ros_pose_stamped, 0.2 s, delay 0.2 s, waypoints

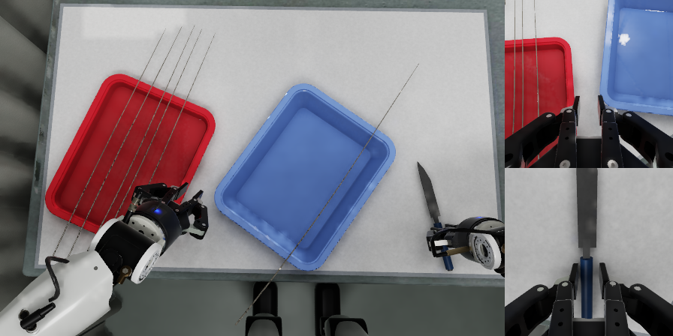R 290 -260 20, 10 2 -99, 22 -98 0, 27. L 351 230 124, 47 -27 -84, -47 -88 2, 27. Camera 290 113 837, 15 1 -99, 2 -100 -1
right_pose: {position: {x: 0.2902, y: -0.2603, z: 0.0205}, orientation: {x: -0.993, y: -0.110, z: -0.052, w: 0.004}}
right_gripper: {position: 0.0273}
left_pose: {position: {x: 0.3509, y: 0.2295, z: 0.1242}, orientation: {x: 0.932, y: -0.232, z: 0.269, w: 0.077}}
left_gripper: {position: 0.0270}

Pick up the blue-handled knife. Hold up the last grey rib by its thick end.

right_pose: {position: {x: 0.2901, y: -0.2601, z: 0.0202}, orientation: {x: -0.992, y: -0.110, z: -0.054, w: 0.005}}
right_gripper: {position: 0.0276}
left_pose: {position: {x: 0.2902, y: 0.2037, z: 0.1220}, orientation: {x: 0.938, y: -0.245, z: 0.232, w: 0.077}}
left_gripper: {position: 0.0276}
